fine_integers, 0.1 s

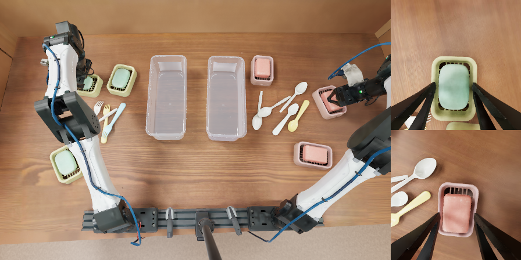R 414 -508 64, 27 11 -96, 33 -94 -1, 60. L 509 469 49, 6 41 -91, 99 -17 -1, 65. Camera 63 26 786, 30 -1 -95, -1 -100 0
41427,-50826,6450,-30070,-5038,-4377,5978,50903,46897,4938,-21562,-18173,-4624,6512

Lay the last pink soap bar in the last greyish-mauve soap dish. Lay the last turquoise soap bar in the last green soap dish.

41310,-50783,13166,-30342,-5201,-5158,6736,51019,46788,6133,-21600,-18306,-4933,6166
